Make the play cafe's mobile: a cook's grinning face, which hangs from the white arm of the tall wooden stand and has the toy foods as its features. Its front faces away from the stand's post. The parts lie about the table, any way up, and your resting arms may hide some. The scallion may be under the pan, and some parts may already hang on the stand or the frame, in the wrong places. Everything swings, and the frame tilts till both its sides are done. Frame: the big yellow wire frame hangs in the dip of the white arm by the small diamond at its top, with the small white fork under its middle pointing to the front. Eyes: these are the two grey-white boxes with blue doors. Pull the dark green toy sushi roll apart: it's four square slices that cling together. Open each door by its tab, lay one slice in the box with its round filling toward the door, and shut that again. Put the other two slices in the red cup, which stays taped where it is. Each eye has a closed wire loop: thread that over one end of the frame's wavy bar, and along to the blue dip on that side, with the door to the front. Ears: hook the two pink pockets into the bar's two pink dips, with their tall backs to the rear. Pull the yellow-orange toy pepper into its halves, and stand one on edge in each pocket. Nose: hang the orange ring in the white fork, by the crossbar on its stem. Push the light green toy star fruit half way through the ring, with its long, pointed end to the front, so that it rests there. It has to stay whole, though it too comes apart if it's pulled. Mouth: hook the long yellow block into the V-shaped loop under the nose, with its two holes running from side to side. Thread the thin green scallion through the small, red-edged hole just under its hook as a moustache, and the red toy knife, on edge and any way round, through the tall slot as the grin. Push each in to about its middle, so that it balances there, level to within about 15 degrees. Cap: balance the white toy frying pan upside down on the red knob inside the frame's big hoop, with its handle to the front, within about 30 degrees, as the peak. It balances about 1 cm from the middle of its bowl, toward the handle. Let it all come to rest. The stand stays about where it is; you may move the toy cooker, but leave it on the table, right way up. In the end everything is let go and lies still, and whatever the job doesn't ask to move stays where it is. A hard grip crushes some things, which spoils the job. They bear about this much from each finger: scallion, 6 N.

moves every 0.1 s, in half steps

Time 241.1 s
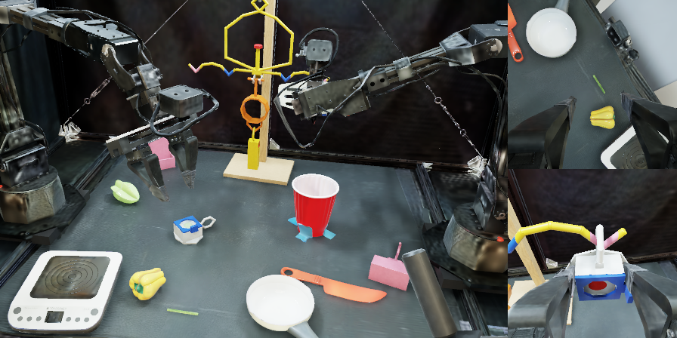C529 R541593506521525594598499479045 L477600407540587470438501422044

R473490506
R470488508
R481492507
R482494506
R480496505
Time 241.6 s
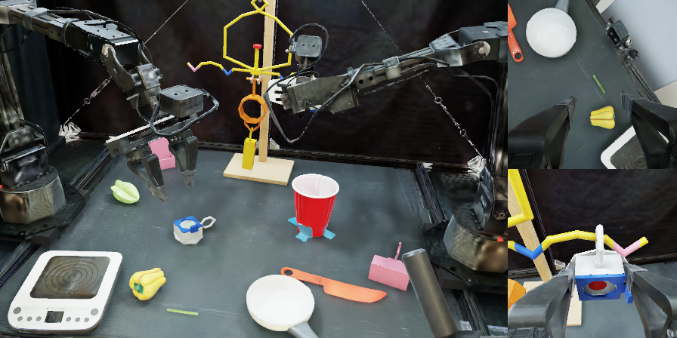C529 R536591508521525594598500479045 L477600407540587470438501422044

R479496503
R486496504
R489496504
R489498504
R486498504
